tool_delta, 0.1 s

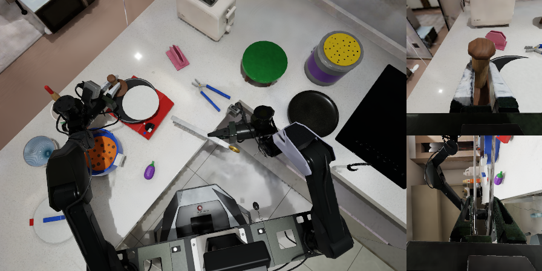R 30 814 187, -99 8 -14, 8 99 -5, 26. L -308 773 369, 49 20 85, 85 10 -51, 20. Camera 933, 0 97 23, 100 0 0

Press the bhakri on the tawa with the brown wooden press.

R500500500500500500499 L500524499499500500480
